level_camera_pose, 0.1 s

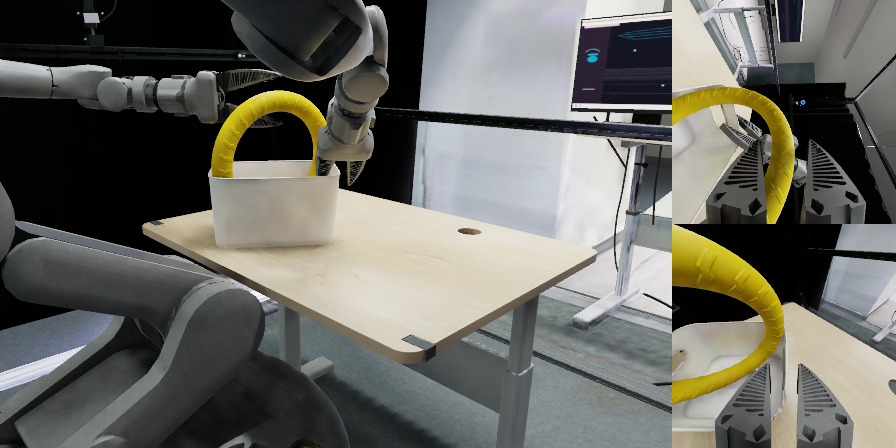R 0 225 1096, -13 67 73, 99 4 13, 49. L -122 67 1098, 98 2 -20, 2 -100 -3, 83. Camera 353, 0 28 96, 100 0 0
R500556524487567573599504513049 L470517524598502480502400497083

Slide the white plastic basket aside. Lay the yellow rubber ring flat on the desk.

R500556524487567573599504513050 L470517525598502480502400497085
